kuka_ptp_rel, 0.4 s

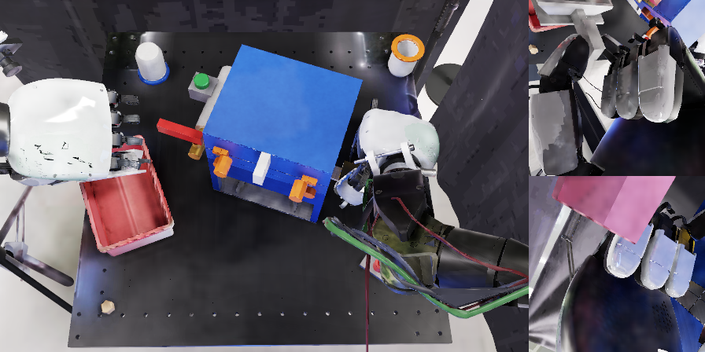R joints -28 -65 46 97 65 -124, 445 -134 54, 24 56 -79, -92 39 0, 23, tips 33 93 70, 33 45 76, 25 75 6, 39 75 -6, 52 74 -22. L joints 0 -42 63 121 -58 -18, 400 170 178, -3 -9 -100, 23 -97 8, 11, tips 24 -85 65, 22 -47 69, 23 -72 9, 39 -70 -3, 56 -67 -12. Camera 149 -8 721, 40 -1 -92, 0 -100 1

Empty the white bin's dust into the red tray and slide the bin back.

R: GRIP(0.0)
L: PTP_REL {A1 8.26, A2 6.67, A3 -5.82, A4 -10.81, A5 -0.59, A6 25.29}
L: GRIP(0.0)
